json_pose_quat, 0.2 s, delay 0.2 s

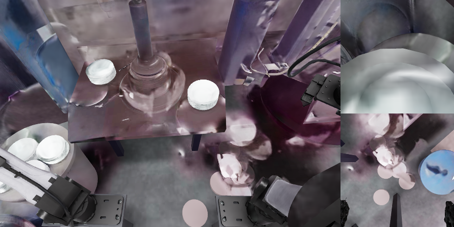R 195 -381 187, 28 -22 -93, -61 -79 0, 94. L 225 703 -17, 15 30 -94, 89 -46 -1, 87. Camera -82 -9 561, 58 2 -81, 2 -100 -2
{"right": {"position": [0.195, -0.381, 0.187], "rotation": [0.058, 0.931, -0.318, 0.172], "gripper": 0.094}, "left": {"position": [0.225, 0.703, -0.017], "rotation": [0.090, -0.842, -0.512, -0.143], "gripper": 0.087}}

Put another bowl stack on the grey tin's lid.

{"right": {"rotation": [0.057, 0.931, -0.317, 0.172]}, "left": {"position": [0.220, 0.722, -0.116], "rotation": [0.087, -0.829, -0.535, -0.138], "gripper": 0.077}}
